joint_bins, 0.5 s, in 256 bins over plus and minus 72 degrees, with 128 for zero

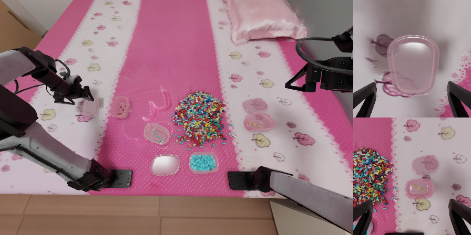R joints -12 76 97 -84 -5 -10, 269 -354 306, 45 -1 -89, -2 -100 0, 98. L joints 29 121 98 -67 0 16, 356 509 66, 1 1 -100, 23 -97 -1, 93. Camera 54 14 552, 40 1 -92, 1 -100 0

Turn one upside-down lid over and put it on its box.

128 128 128 128 128 128 255 128 131 119 140 128 128 229
